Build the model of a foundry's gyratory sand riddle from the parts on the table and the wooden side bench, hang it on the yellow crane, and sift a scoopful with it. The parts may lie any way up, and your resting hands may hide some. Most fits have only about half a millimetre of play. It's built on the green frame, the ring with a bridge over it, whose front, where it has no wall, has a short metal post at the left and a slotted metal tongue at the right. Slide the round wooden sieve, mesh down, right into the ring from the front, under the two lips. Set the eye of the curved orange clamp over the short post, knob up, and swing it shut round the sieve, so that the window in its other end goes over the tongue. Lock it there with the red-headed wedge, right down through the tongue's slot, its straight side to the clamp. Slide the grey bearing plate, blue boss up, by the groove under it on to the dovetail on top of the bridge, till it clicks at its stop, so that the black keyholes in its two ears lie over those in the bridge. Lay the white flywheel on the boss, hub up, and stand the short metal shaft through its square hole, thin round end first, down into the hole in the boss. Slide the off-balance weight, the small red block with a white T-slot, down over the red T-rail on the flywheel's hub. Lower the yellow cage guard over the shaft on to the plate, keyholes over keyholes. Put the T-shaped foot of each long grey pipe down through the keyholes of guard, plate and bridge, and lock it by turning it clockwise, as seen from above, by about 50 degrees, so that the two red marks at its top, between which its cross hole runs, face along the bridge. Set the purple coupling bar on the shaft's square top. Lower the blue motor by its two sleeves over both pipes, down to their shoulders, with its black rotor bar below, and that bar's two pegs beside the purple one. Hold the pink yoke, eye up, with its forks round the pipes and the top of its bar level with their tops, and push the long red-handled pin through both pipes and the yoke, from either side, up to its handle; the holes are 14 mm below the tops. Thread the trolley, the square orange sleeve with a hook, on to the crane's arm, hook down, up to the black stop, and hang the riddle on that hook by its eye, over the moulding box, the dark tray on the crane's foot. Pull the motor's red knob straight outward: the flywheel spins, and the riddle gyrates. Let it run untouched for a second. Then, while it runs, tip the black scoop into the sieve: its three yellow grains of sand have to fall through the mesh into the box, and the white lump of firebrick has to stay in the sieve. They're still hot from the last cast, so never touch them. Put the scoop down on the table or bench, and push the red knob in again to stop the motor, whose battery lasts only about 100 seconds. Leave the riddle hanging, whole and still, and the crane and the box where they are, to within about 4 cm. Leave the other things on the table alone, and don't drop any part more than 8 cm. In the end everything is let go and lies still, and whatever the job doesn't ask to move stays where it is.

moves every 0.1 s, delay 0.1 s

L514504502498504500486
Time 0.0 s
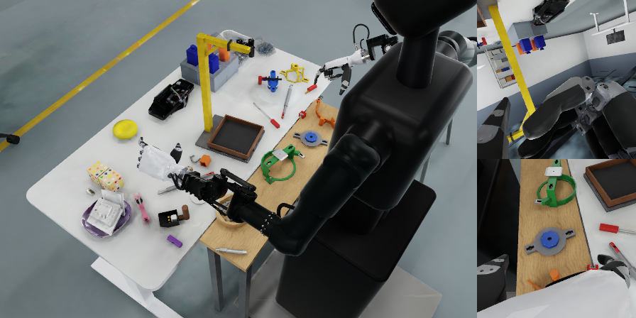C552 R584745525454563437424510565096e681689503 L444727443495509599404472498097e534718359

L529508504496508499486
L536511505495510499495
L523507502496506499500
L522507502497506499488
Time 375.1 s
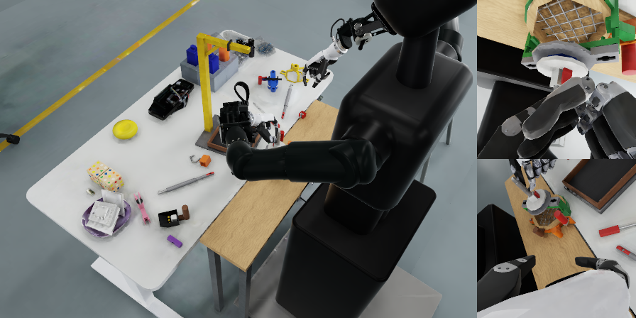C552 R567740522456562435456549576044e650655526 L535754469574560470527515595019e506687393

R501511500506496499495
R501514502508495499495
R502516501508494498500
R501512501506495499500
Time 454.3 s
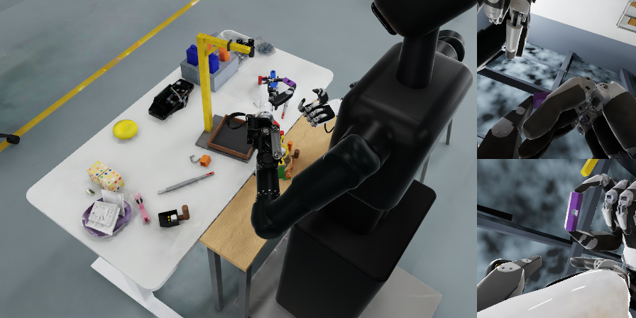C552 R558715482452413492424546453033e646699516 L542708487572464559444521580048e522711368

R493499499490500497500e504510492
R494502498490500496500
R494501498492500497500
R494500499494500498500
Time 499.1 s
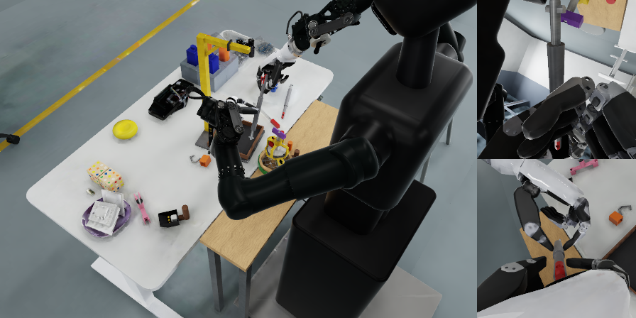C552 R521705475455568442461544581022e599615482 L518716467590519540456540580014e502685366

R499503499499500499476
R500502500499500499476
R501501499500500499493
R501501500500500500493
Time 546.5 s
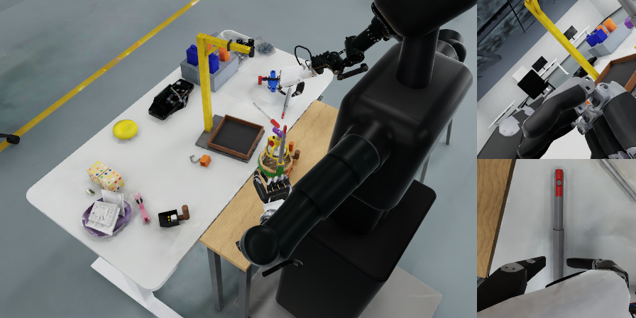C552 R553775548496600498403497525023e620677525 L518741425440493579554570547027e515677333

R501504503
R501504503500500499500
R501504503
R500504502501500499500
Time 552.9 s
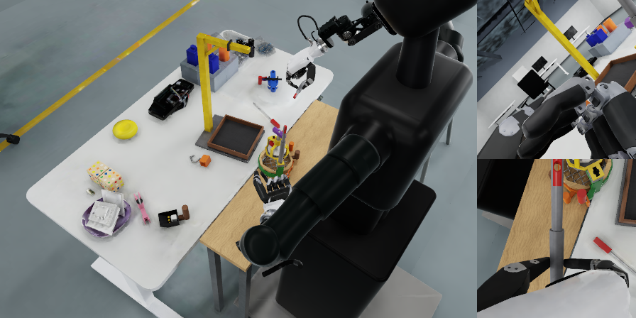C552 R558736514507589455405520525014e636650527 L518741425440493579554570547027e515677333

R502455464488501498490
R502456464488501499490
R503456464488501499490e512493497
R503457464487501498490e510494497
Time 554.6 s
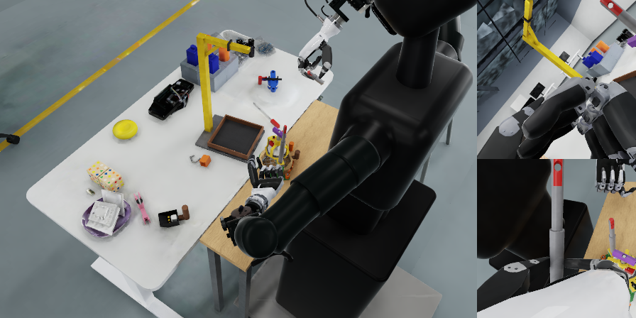C552 R561697479511561421408536515014e644639523 L515730432460483590547580537027e512670334

L498480512502511515500
L499481512501511515500
L500482512501511516500
L501481512502510517500
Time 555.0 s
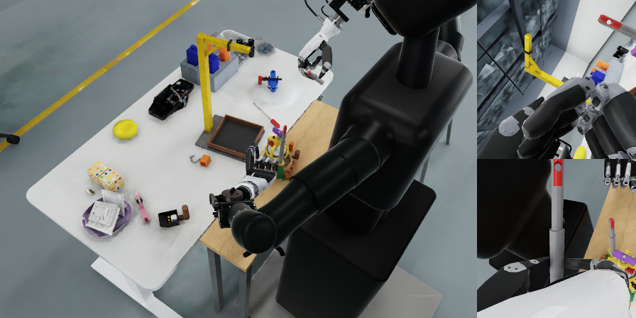C552 R561697479511561421408536515014e644639523 L515723437480475595534589531027e510667336

L501482511503510517500
L500483510503509517500
L501484510502508517500
L502484510503508517500
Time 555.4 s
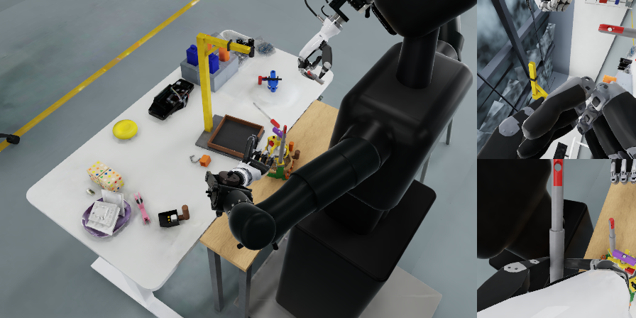C552 R561697479511561421408536515014e644639523 L516717441501470595516594530027e509664337

L502484510504508517500
L501484509504507517500
L502484509504507517500
L502485509504507517500
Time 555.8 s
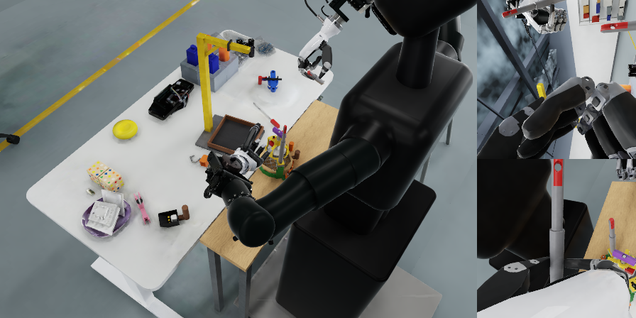C552 R561697479511561421408536515014e644639523 L517711445519468593496594534027e508662338

L503486509505507517500
L503486509505506518500
L504486508505506518500
L504485508506506517500
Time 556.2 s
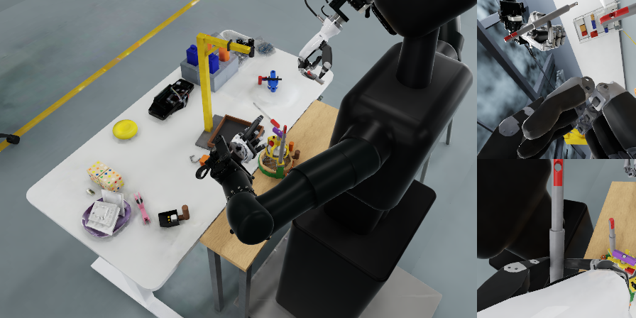C552 R561697479511561421408536515014e644639523 L518706448537470588476588540027e508661339

L503487508506506517500
L504487508506506517500
L505487508507506517500
L505487507507506517500
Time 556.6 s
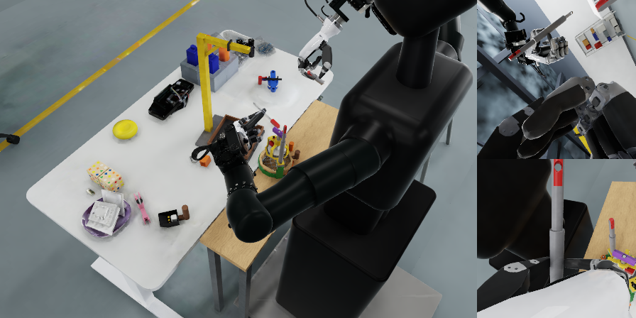C552 R561697479511561421408536515014e644639523 L520701451551474582459576550027e507659339

L505488507507505516500
L506488507508505516500
L506489507508506516500
L506489507508506516500
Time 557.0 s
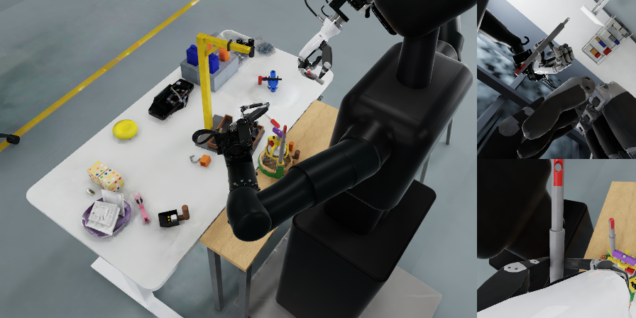C552 R561697479511561421408536515014e644639523 L522697454563480575446559561027e507659340

L506489507508505517500
L506489506508505516500
L507489506508506516500
L507490506509506516500
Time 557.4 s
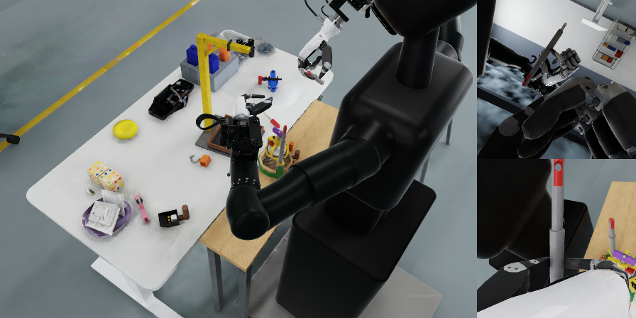C552 R561697479511561421408536515014e644639523 L524693456573489568440537571027e507659341

L507489506509506516500
L507490505509506515500
L507490505509506515500
L507491505509505515500
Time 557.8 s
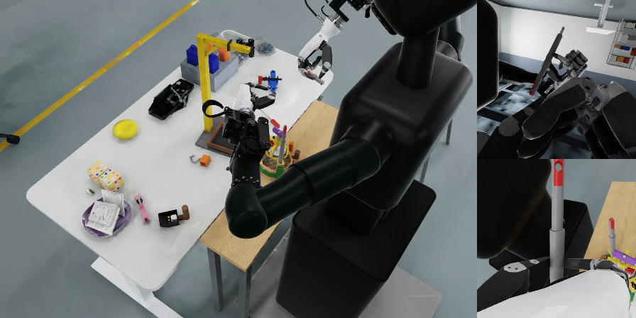C552 R561697479511561421408536515014e644639523 L526690458580499560440513579027e506659342

L507491505509506515500
L507491505509506515500
L506492505510506515500
L507492505510506515500
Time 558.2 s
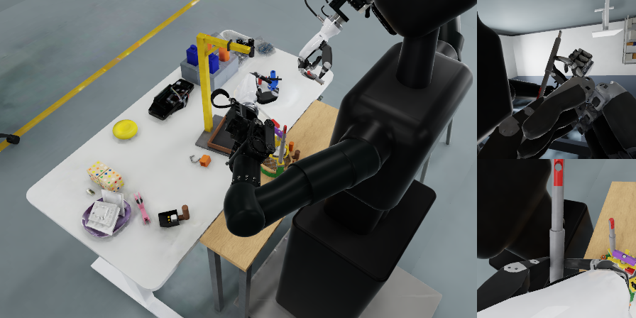C552 R561697479511561421408536515014e644639523 L528686460583511554447489584027e505660343

L507493505509506514500
L507493504509506514500
L506493504509507515500
L506493504510507515500
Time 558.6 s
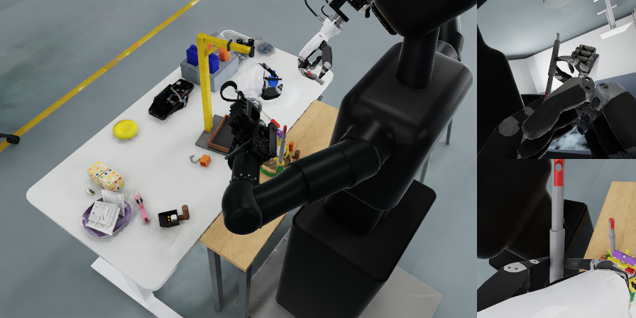C552 R561697479511561421408536515014e644639523 L531683462584523548460467585027e504661345

L506492505510506515500
L507493504509506514500
L507493504509507514500
L506494504509507515500
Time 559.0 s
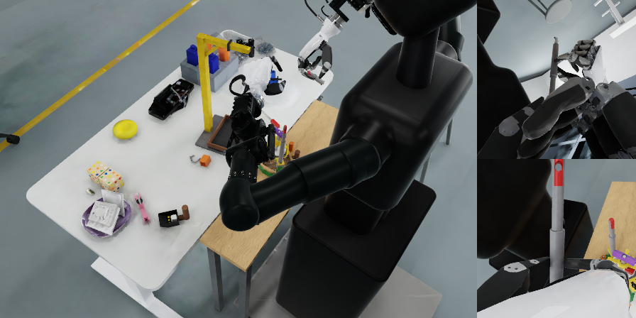C552 R561697479511561421408536515014e644639523 L534681463583535544478448582027e503661347

L507494504510507515500
L508494503510507514500
L508495503509507514500
L507495503509508515500
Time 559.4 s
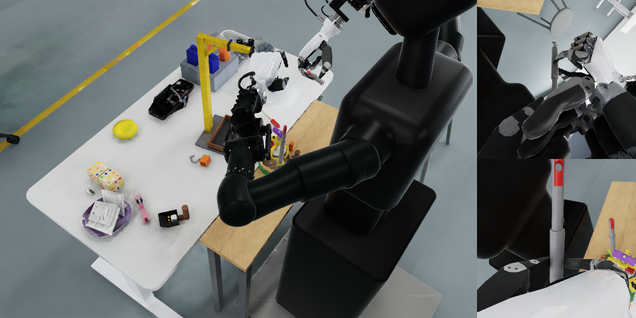C552 R561697479511561421408536515014e644639523 L537679464578547542499434575027e502662350

L508494503509508515500
L508494503509507515500e497506508
L509495502509507515500e497506508
L509496502508508514500
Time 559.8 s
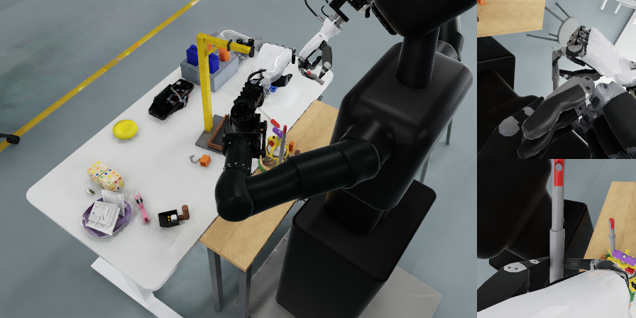C552 R561697479511561421408536515014e644639523 L540677465570559540523428565027e501663353

L510496501509508514500
L510496501509508515500
L510500499506506511500
L508501499504503507500
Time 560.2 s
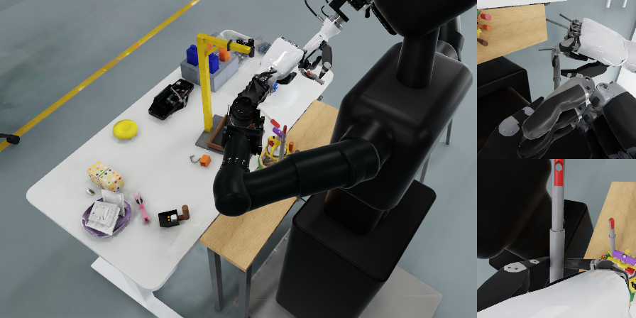C552 R561697479511561421408536515014e644639523 L544676466561568540545428553027e500664356

L508502497503503505500
L508502497503503504500
L508502497503503505500
L508503498502503505500
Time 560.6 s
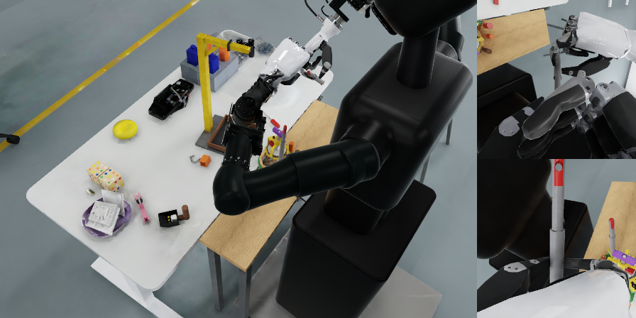C552 R561697479511561421408536515014e644639523 L547677465557571541552430548027e500664357

L505502499502502503500
L503500499
hold
hold
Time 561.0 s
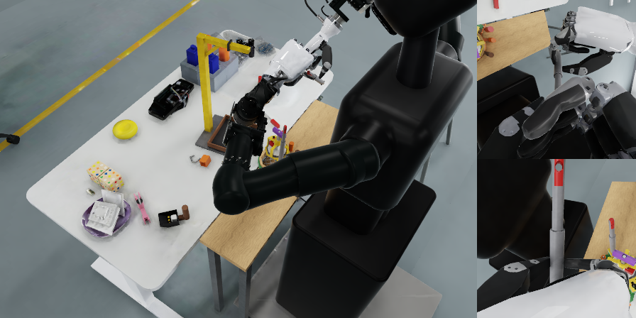C552 R561697479511561421408536515014e644639523 L548678464556572541556431545027e500664357

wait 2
L503504502
L507507503500501499500
L509508503
L507507503
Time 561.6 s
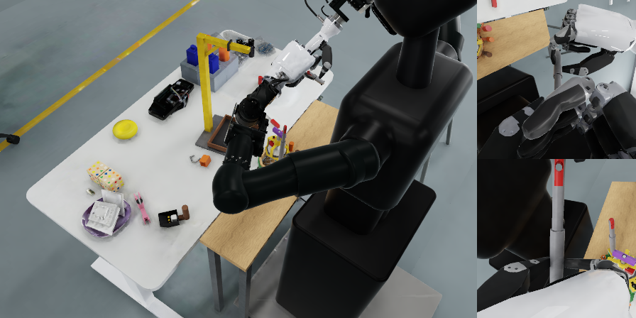C552 R561697479511561421408536515014e644639523 L550679465556572541556430545027e499665358

L506506503
L504504502
L503503502
L504504502
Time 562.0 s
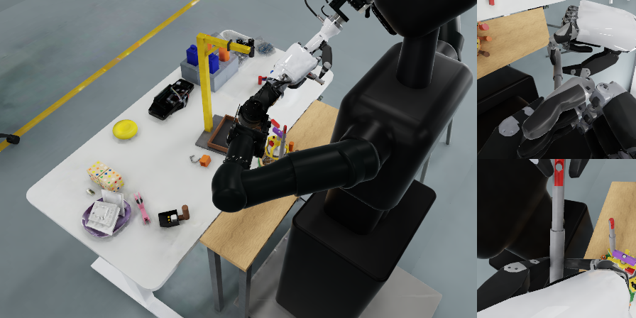C552 R561697479511561421408536515014e644639523 L552682466557572541556430545027e499666360

L505505503
L504505502
L502502501500501500471
L501501501500501500471
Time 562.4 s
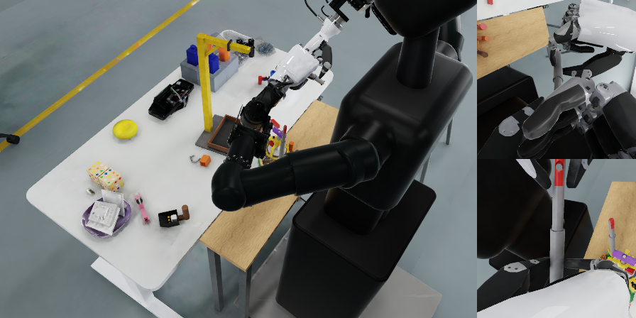C552 R561697479511561421408536515014e644639523 L553683467557572541556430545018e499668361

L500500501500500500495
L500500500500500500494
L500500500500500500494
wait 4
R500500500500500500519
R500500500500500500519
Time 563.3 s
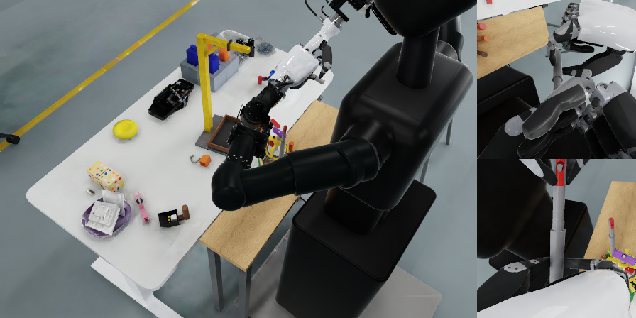C552 R561697479511561422408536516014e644639523 L553683467557572541556430544010e499668361

R499494508500500500513
R498488516
R496484521
R496484521
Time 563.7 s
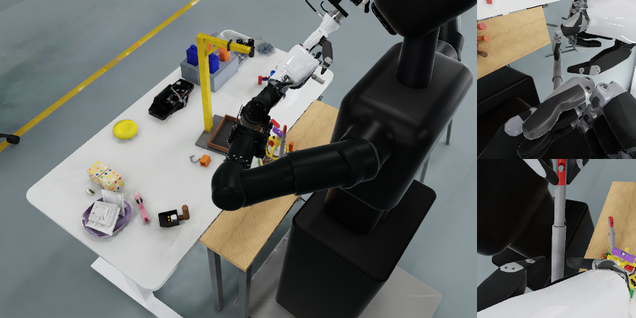C552 R561694483512560421408537515024e645639523 L553683467557572541556430544010e499668361

R497490513
R498496505
R500499502
R500499502
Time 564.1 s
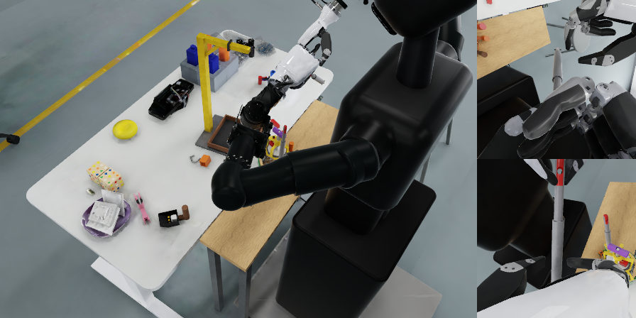C552 R560691487511561421408536515024e645639523 L553683467557572541556430544010e499668361

R499499502
hold
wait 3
R500498506501501501500
R499497511502502502500
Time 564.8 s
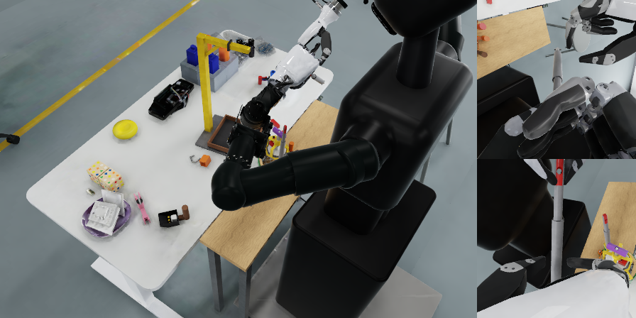C552 R560690487510561422408536516024e645639523 L553683467557572541556430544010e499668361

R498496514502503503500
R499496514502503503500
R499496514502502503500
R499497512502502503500
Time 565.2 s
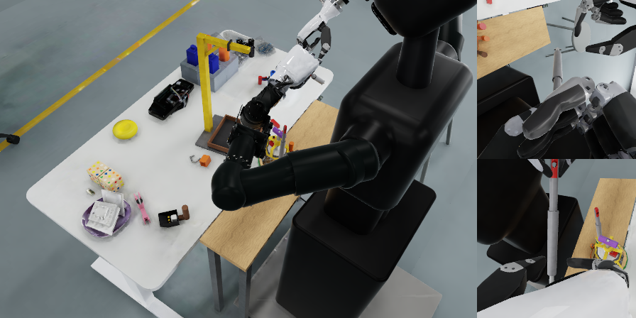C552 R559689493506564424407532520024e648639522 L553683467557572541556430544010e499668361

R500498511501502502500
R500498510501502502500
R500498509501502501500
R499498508501502501500
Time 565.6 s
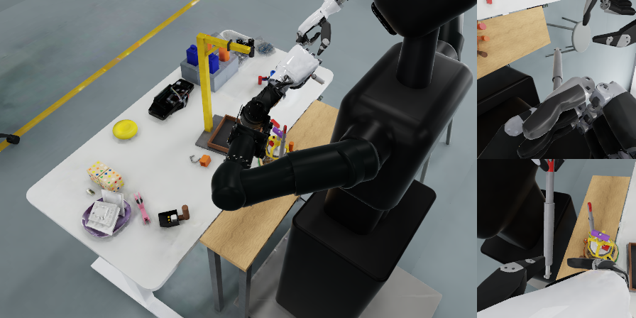C552 R559688497502566425407528523024e649639522 L553683467557572541556430544010e499668361

R499498508
R500498507501502502500
R500499506
R500499505
